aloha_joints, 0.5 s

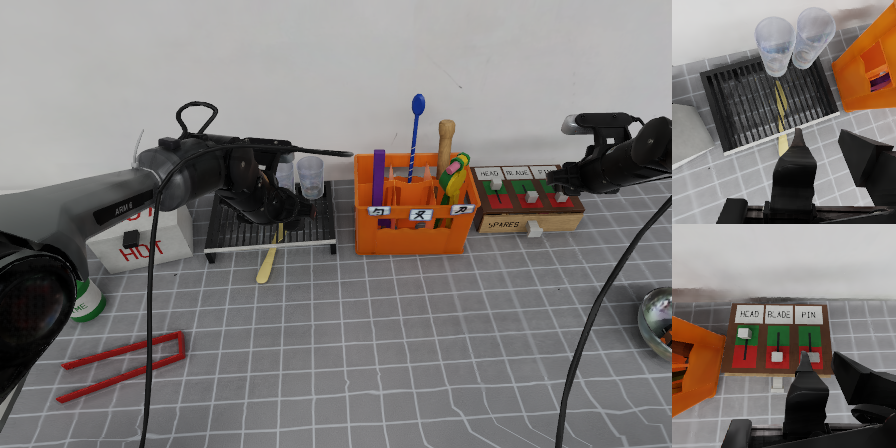R joints -8 119 -84 12 24 -17, 522 -358 100, 57 0 -82, 0 -100 0, 34. L joints -19 114 -81 -5 37 -3, 446 133 110, 38 -20 -90, -31 -95 8, 46. Camera 11 35 589, 66 2 -75, 0 -100 -3
[-0.340, 1.996, -1.406, -0.080, 0.649, -0.047, 0.47, -0.145, 2.077, -1.459, 0.208, 0.422, -0.299, 0.34]

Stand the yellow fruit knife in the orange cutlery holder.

[-0.322, 1.957, -1.266, 0.030, 0.672, -0.160, 0.47, -0.145, 2.077, -1.459, 0.208, 0.422, -0.299, 0.34]
